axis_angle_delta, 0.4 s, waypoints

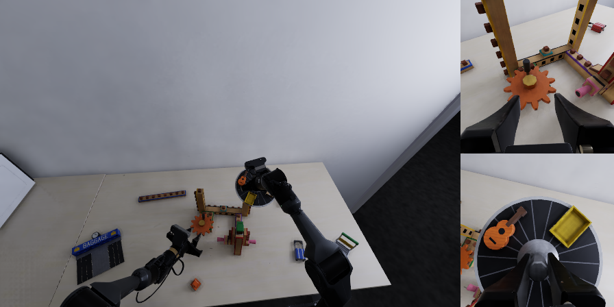R 433 -138 298, 55 6 -83, 27 -96 10, 20. L 297 133 118, 74 -44 -51, -50 -86 2, 44. Camera -40 7 971, 69 -4 -72, -3 -100 2

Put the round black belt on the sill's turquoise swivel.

right position: -1.2 5.0 2.1; rotation: -0.03 -0.40 0.91 8.9; gripper: 0.7
left position: 0.1 0.0 0.1; rotation: -0.81 -0.29 -0.51 0.4; gripper: 4.5
